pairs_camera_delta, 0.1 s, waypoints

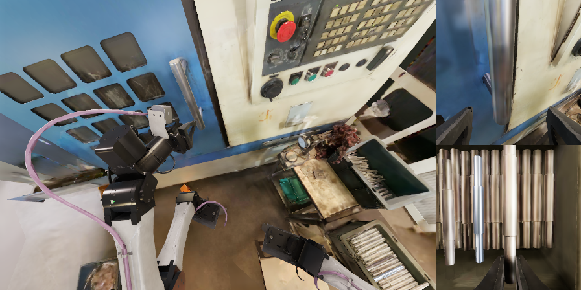R 680 567 516, 52 21 83, 37 81 -44, 9. L -102 -66 431, 43 -68 59, 89 20 -41, 59. Camera 890, -17 -42 -89

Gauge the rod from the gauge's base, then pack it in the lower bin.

R: position x=+11 y=+12 z=+24 rotation rx=+0.1 ry=+0.5 rz=-0.5 grip=-9 | L: position x=+0 y=+0 z=+0 rotation rx=+0.5 ry=+0.2 rz=+0.3 grip=+1
